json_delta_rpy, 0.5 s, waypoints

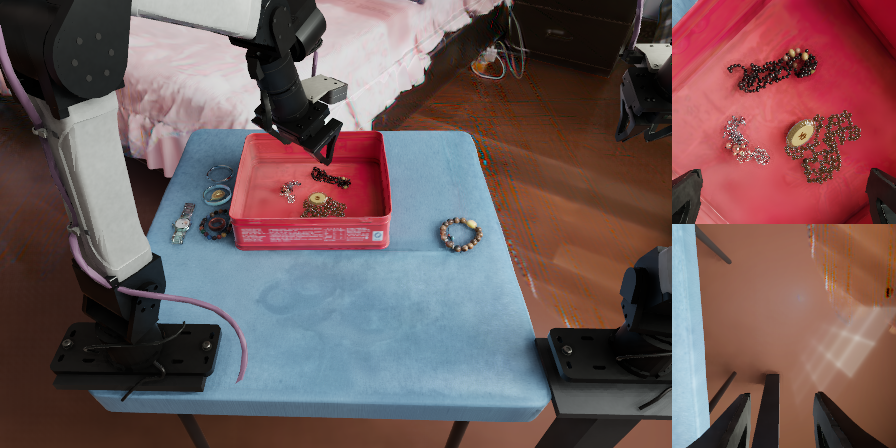R 243 -345 193, 32 0 -95, -1 -100 0, 33. L 323 115 113, 23 -20 -95, -65 -76 1, 84. Camera -314 47 557, 72 3 -70, 2 -100 -1

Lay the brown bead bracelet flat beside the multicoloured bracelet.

{"right": {"position": {"x": 0.0, "y": 0.1, "z": -0.2}, "rotation": {"roll": 0.0, "pitch": 0.1, "yaw": 0.0}}, "left": {"position": {"x": -66.5, "y": -189.3, "z": 6.4}, "rotation": {"roll": -0.7, "pitch": -1.4, "yaw": 4.8}, "grip": 1.00}}
